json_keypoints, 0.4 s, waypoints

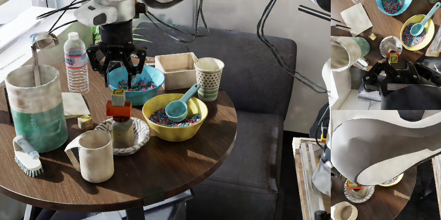R 608 188 193, 1 0 -100, -100 -5 -1, 52. Camera 361 1142 730, 12 -84 -53, -99 -14 0
{"arm": {"points": [606.6, 188.2, 312.7, 643.9, 189.9, 193.2, 572.4, 186.4, 192.2]}}

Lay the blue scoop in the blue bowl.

{"arm": {"points": [536.6, 106.6, 324.2, 572.4, 101.7, 204.3, 501.3, 112.3, 204.2]}}
